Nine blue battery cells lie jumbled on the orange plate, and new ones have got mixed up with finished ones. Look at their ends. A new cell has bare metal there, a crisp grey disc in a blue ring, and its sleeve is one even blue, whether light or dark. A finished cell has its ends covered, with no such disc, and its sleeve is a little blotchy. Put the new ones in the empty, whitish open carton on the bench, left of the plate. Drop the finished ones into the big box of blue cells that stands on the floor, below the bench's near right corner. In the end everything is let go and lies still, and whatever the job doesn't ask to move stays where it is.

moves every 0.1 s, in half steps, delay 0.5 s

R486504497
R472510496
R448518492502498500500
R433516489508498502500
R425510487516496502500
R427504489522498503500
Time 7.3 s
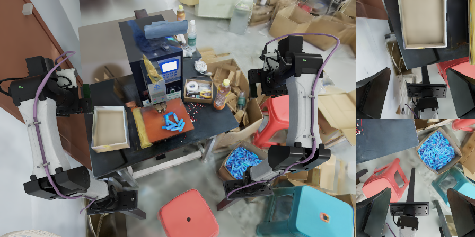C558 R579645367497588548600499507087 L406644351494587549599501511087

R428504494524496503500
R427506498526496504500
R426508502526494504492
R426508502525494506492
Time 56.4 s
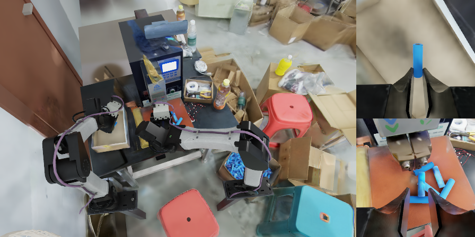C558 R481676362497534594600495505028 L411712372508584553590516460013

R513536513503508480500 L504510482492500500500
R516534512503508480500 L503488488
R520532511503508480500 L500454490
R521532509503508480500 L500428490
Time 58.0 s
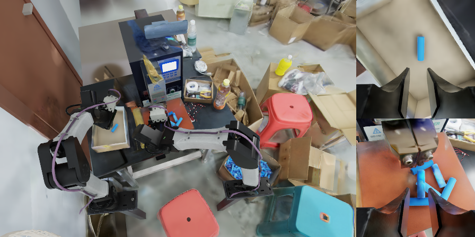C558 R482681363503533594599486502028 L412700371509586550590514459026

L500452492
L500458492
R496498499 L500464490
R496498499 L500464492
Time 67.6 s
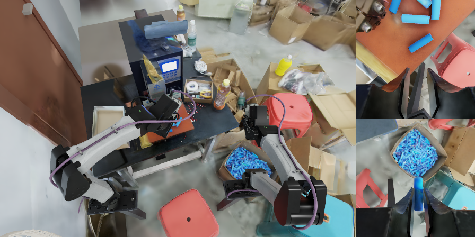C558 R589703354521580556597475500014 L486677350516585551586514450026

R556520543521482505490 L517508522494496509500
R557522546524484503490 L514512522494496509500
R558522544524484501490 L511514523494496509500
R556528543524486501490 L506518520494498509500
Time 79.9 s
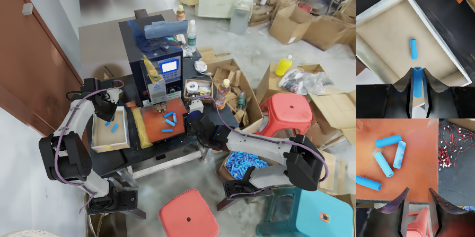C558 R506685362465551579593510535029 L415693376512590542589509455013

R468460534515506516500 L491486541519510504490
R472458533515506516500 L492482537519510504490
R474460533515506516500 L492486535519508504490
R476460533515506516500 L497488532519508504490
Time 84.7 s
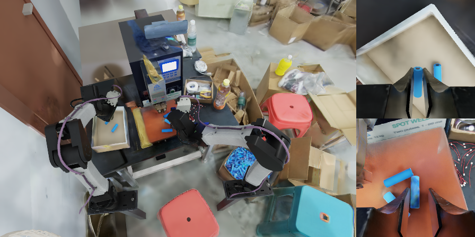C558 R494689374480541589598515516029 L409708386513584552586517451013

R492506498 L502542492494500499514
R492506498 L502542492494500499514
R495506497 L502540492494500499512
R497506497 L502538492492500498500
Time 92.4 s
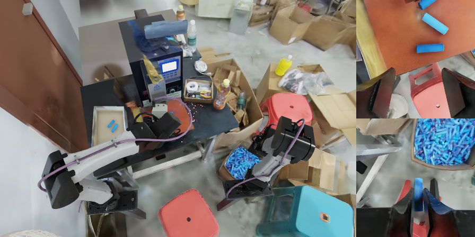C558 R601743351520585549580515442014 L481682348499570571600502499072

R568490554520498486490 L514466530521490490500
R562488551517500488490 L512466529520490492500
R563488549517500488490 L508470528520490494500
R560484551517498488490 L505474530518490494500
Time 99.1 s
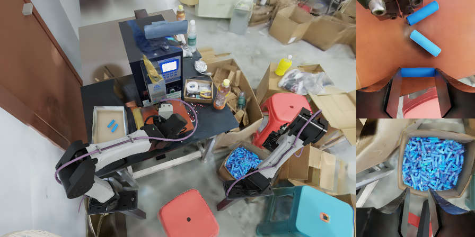C558 R627753362525579555580516442028 L485690357498564577600499504049

hold
L500488500
L500476500
L488458497
L479438493
L454434485498510500490
L434428477498518500490
L422436472496530501490
L420460463490542506490
L426488467485552511490
L431500470483560512490
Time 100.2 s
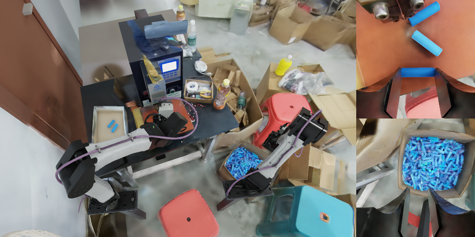C558 R626753362525580555580516442028 L482687357497566575600502503049

L438500476483564511490
L445498481486566509490
L452500485486570507490
L454504485486572507490
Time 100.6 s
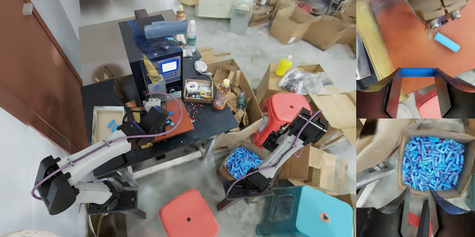C558 R626753362525580555580516442028 L470680355505568573600503491049

L458504488487574505490
L461502493488574506490
L467498501489574504490
L468494507489574502490
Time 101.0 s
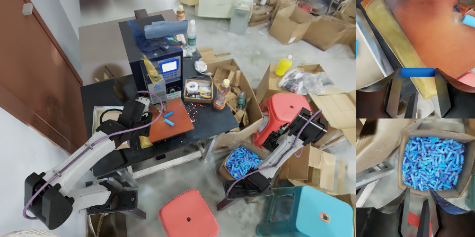C558 R626753362525580555580516442028 L456682356516575564595507469049

L467494509490572500490
L466496507490570500490
L467500503490570500490
L465500502490570500490
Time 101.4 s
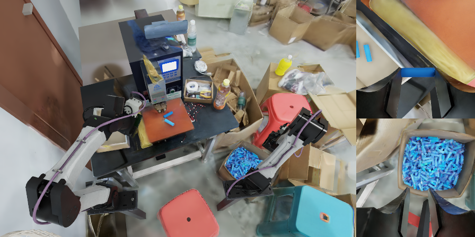C558 R626753362525580555580516442028 L444686356527583550582507444049

L463502502490564500490
L461506501488560499490
L468508495491548496490
L476510490491538494490
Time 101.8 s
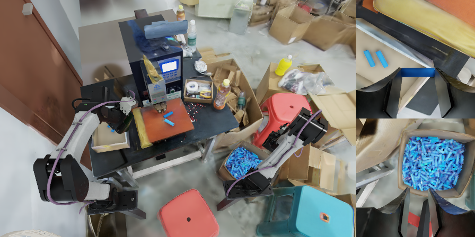C558 R626753362525580555580516442028 L434688361535587534563505423049

L493500484494526490490
L503498488496518491490
L504500491498512489490
L509496490496508489490
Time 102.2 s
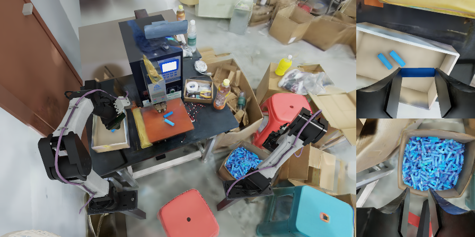C558 R626753362525580555580516442028 L424692365538590520541503409049

L510500490496504489490
L514502491496504489490
L517498489498502489490
L517502489498502489490
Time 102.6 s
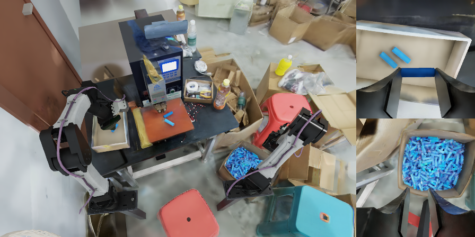C558 R626753362525580555580516442028 L420695365538591514532502405049

L517506489498500489490
L517510489498500489490
L517512489498500489490
L516512491498500489490
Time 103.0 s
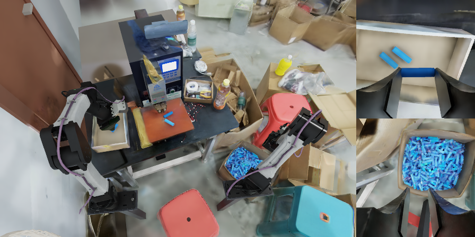C558 R626753362525580555580516442028 L419696365539591513530501405049

L516512493498500489490
L516508493498500489490
L516506493498500489490
L516502491498500489490
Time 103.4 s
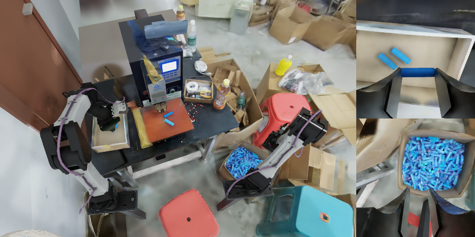C558 R626753362525580555580516442028 L419698365539591513530501405049

L516500491498500489490
L517500489498500489490
L517500489498500489490
L514500491498500489490
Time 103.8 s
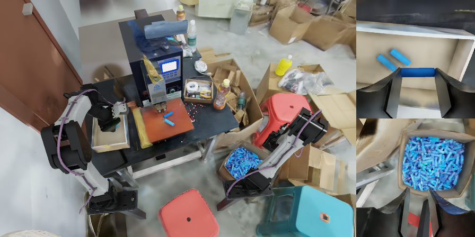C558 R626753362525580555580516442028 L419699365539591513530501405049

L509496496500500492490
L505496497
L503496497
L503498495
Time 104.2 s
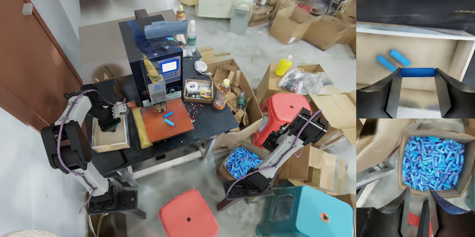C558 R626753362525580555580516442028 L420700364540591512530500405049

L501498494
L501498496
L501498496
L501498496
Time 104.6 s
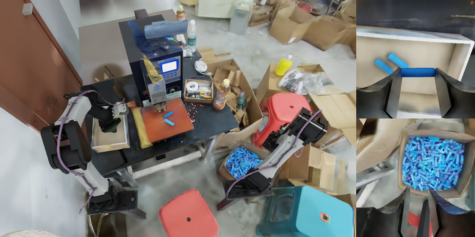C558 R626753362525580555580516442028 L421700365543589513530499405049

L499498496
L499498496
L501498496
hold
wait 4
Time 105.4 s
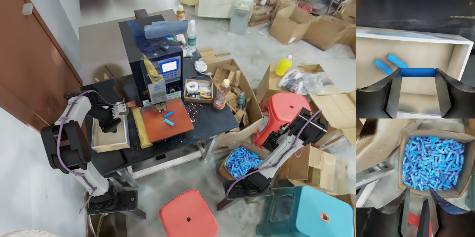C558 R626753362525580555580516442028 L421700364544589512530499405049

L500512500
L500528500
L500544502
L497554512
L495552521507500504490
L494552525507500504490
L494546525507500504490
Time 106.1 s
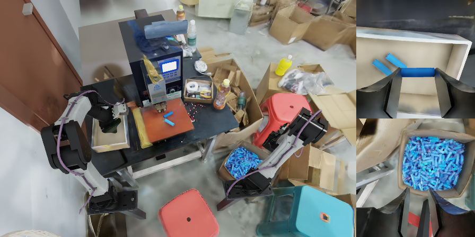C558 R626753362525580555580516442028 L422702362544589510530496405049

L493544523505500503490
L493538521505500503490
L494536519505500503490
L496534518
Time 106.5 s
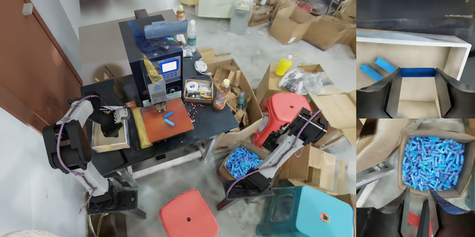C558 R626753362525580555580516442028 L422707361544589510530496405049

L496534516
L496532518
L494532515
L494528515
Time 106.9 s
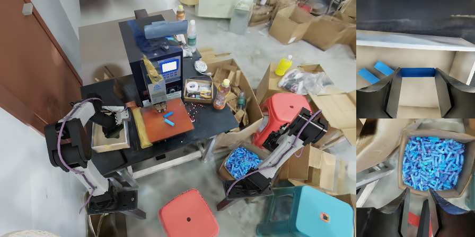C558 R626753362525580555580516442028 L422711362544589511530497405049

L495526513
L497522514503500503514
L497520514503500503514
L497520514502500502511
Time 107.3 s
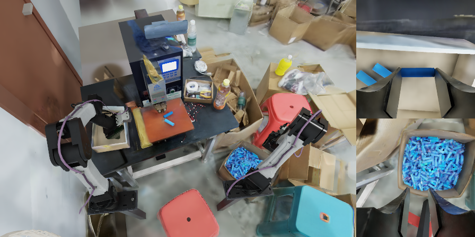C558 R626753362525580555580516442028 L422713362544589511530497405049

L495518511
L496516509
L496508507
L497504503
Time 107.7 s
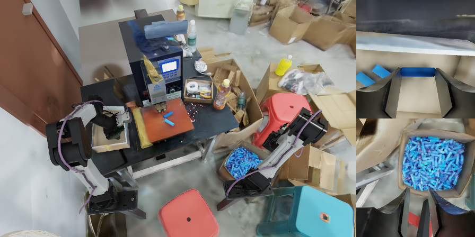C558 R626753362525580555580516442028 L422714362544589512530498405062

hold
L498492500
L498480500
L498450498
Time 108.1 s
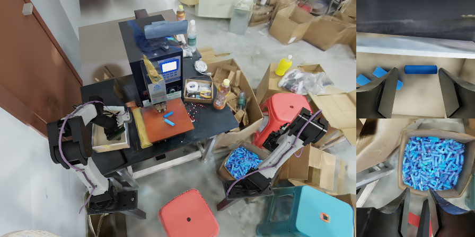C558 R626753362525580555580516442028 L421716364544589512530498405062

L498418498
L514380491501502504495
L529356482503506507495
L549360464504512511500
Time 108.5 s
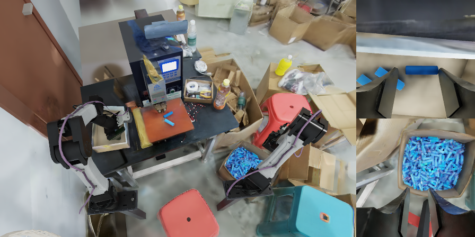C558 R626753362525580555580516442028 L421716364544589512530499405062

L562378455503516513500
L568410444502520519491
L568430444501522523491
L567440448504524526494
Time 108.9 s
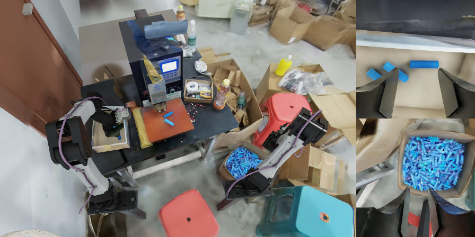C558 R626753362525580555580516442028 L422706366543590513529500404058

L563446447508524527500
L561450448510524527490
L559454448510522529490
L559458450508522528494
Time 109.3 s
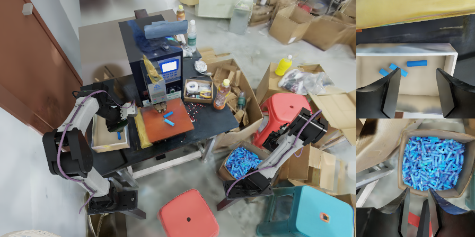C558 R626753362525580555580516442028 L436692360537592511513506401049

L556460453510520529500
L554456461512520529493
L556448470516520528493
L560444481519520527500
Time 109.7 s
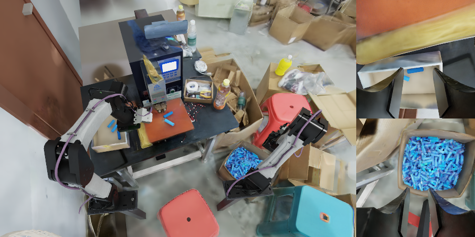C558 R626753362525580555580516442028 L448687356529595510496512401039

L559452485516520528500
L559464495514520530500
L557470501513520532500
L556472517514520530500
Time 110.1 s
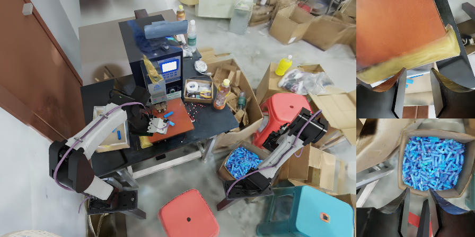C558 R626753362525580555580516442028 L461685349518598509477513404032

L553472529514522530500
L544478543514518528500
L536484547513518525500
L513484532510514521500
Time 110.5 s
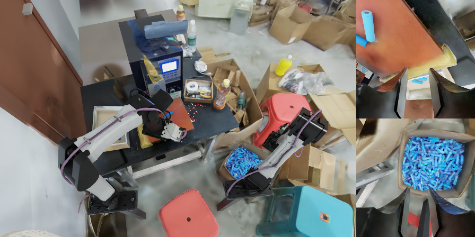C558 R626753362525580555580516442028 L475681347509599514460516410032

L508484527507512516500
L509486525505510513500
L510484521506508512500
L508494518504506511500
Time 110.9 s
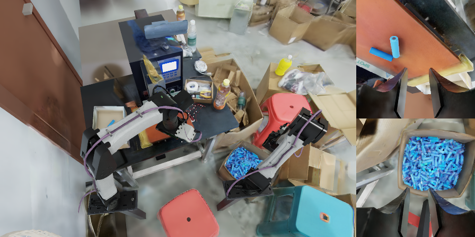C558 R626753362525580555580516442028 L487682354500598519449516415032

L505496515504506511500
L502490511504506509500
L498492508505506507500
L496494507505504507500
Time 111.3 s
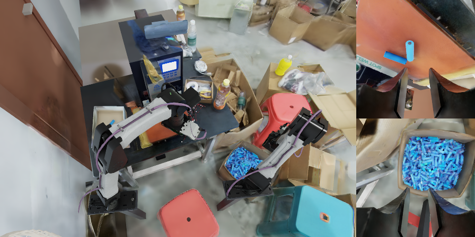C558 R626753362525580555580516442028 L490682358498598521447516417032

L496494507505504505500
L496498507505504505500
L496502509505504505500
L496506509505504505500
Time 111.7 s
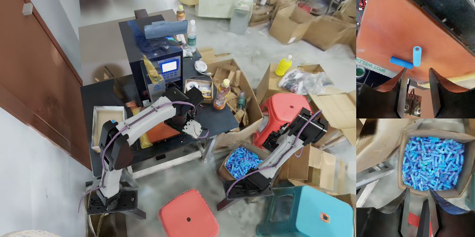C558 R626753362525580555580516442028 L491684360496598520445515418032

L494510509505502507500
L495510511505502505500
L495510513505502505500
L495506511505502505500
L495502511505502505500
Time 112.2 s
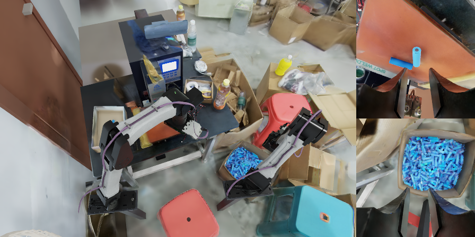C558 R626753362525580555580516442028 L491685360495598520445514418032

L496500509505502505500
L494498509505502505500
L494498509505502505500
L492498508505502505500
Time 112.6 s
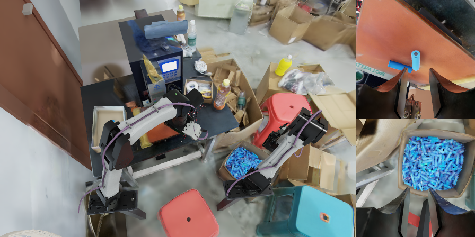C558 R626753362525580555580516442028 L491687360495598520444514418032

L494498507
L495500503
hold
hold
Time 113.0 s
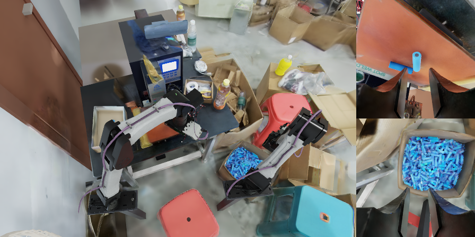C558 R626753362525580555580516442028 L491687360495598520444514418032

hold
hold
L501504504
L500510508
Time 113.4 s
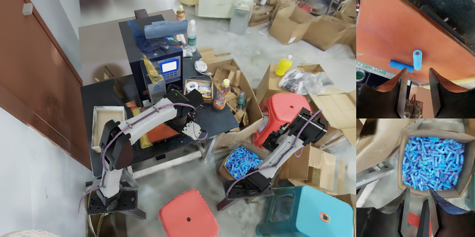C558 R626753362525580555580516442028 L490687361493597522443514419032

L500516508
L500518508
L498520510
L498518510
L496518507
L496518507
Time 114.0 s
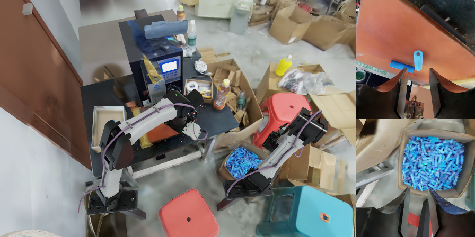C558 R626753362525580555580516442028 L491688362494597522443515419032

L497518505
L497518505
L497512505
L497508505
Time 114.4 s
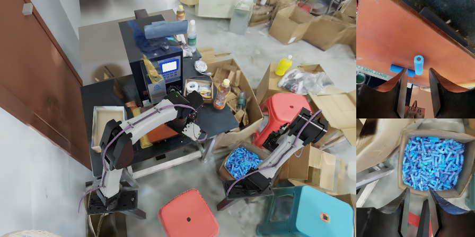C558 R626753362525580555580516442028 L491691362493597522442515420032

L497504505
L497504505
L495502503
L495502503
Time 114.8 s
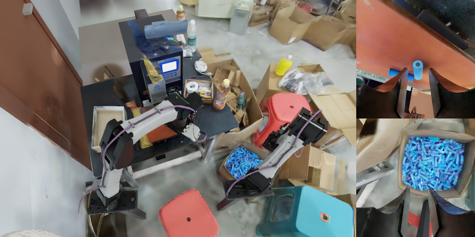C558 R626753362525580555580516442028 L490693362493597522442514420032

L497502503
hold
hold
hold
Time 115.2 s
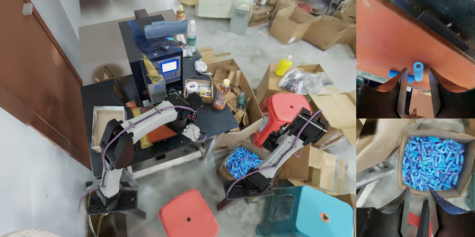C558 R626753362525580555580516442028 L490693363494597522442515420032

L502502498498498500468
L502500498498498500468
L502500498498498498485
L502498500500498498488
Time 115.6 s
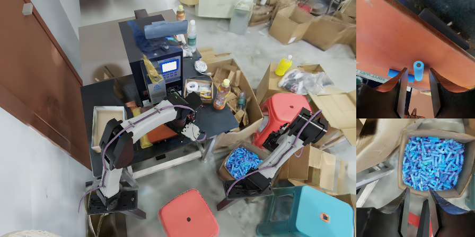C558 R626753362525580555580516442028 L490693363493597522443515419032

L504498501500498498488
L502498500500498498488
hold
hold
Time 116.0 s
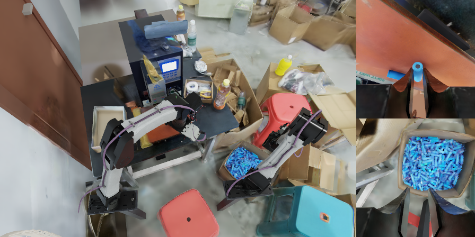C558 R626753362525580555580516442028 L490693363493597522443514419013

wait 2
R486490499 L502490498
R473480500 L503480497
R449464501504496501500 L504470493
R434450503506492501500 L503464488
R436456502505492503500 L496468481
R436456502505488505500 L493466470
R429460496504482509500 L489464460495500505490
R416460491503476513500 L488456454
R407458493505468515500 L489454440498500502490
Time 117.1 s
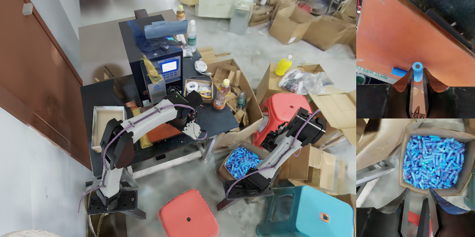C558 R619747362524578558583515446028 L491690365495597524444518419013

R401458494507458516500 L485452429500500500490
R416472491505464515500 L484452435
R414474489505458515500 L471458430500496498490
R409472487504452517500 L463468428498492498490
